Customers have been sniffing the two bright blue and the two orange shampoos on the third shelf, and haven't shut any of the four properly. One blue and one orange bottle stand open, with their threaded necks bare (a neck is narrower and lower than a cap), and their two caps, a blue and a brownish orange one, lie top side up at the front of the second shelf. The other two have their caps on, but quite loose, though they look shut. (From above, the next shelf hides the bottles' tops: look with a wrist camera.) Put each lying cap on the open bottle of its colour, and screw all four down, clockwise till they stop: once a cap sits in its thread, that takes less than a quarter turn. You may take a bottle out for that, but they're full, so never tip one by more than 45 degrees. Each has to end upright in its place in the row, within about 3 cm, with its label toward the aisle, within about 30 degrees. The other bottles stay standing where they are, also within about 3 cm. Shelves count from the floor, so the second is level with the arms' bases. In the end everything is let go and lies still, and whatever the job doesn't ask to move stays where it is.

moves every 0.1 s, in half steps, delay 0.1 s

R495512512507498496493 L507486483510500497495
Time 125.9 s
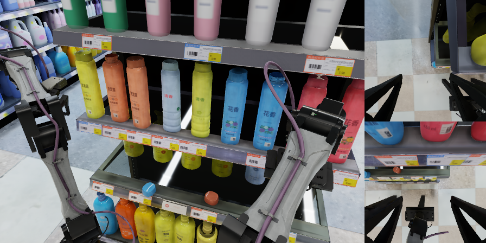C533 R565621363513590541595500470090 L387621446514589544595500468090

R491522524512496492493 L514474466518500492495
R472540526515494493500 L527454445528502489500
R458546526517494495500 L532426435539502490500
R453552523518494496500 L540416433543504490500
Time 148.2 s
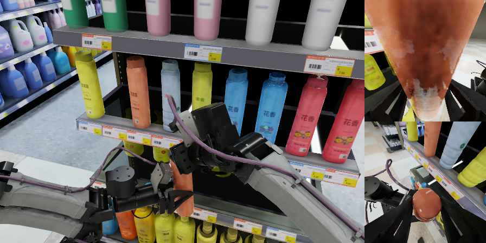C533 R496612379454555570581494558048 L503643380593505536536497407059

R525514513495556497490 L491458530505446488490
R526510509497560497490 L491458526505440488490
R523506507497548499490 L493454523507452489490
R524502509498534501490 L493452523507466489490
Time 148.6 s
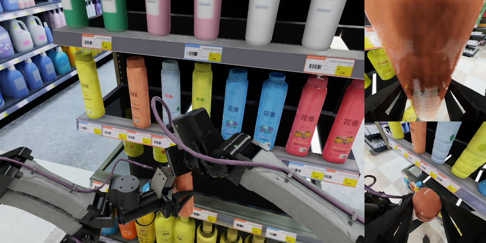C533 R496614380471557577591493540048 L502644382583505555555496417059

R521500508498522501490 L492456519508480491490
R523502505497516499490 L496458514508488491490
R522506503496512495490 L501460508508492491490
R521506502496510495490 L502460506508492491490
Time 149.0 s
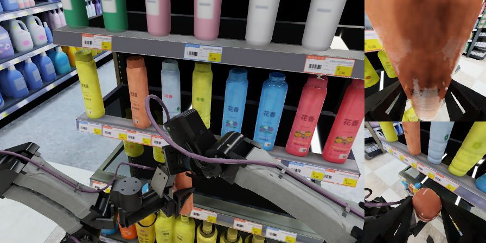C533 R495614381475556579594495534048 L501643383579505562562497421059

R520508502496510495490 L502462506506494492490
R519512500494508494490 L503466501503496491490
R518516498494508494490 L502470499503500491490
R518520498491506492490 L503476497501502489490
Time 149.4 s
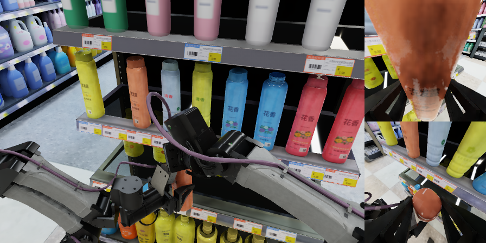C533 R496612381475554580595496532048 L501641384576503565565500424059

R518522496491506492490 L501480497499502490490
R518524498491506492490 L501482497499502490490
R516524497491506492490 L501482497499502490490
R516524497491506492536 L501482497499502490490
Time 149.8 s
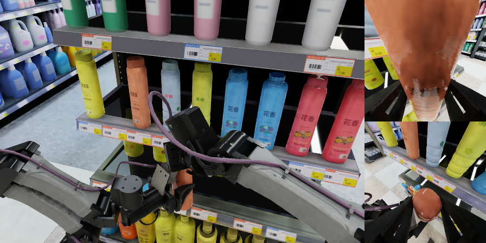C533 R496611381475554581595496532048 L501641384576503565565500424059

R516524497491506492536 L501482497499502490490
R516524497491506492530 L500484500499500492490
R510514499494502494500 L498512501
R507516496495498491500 L498518501
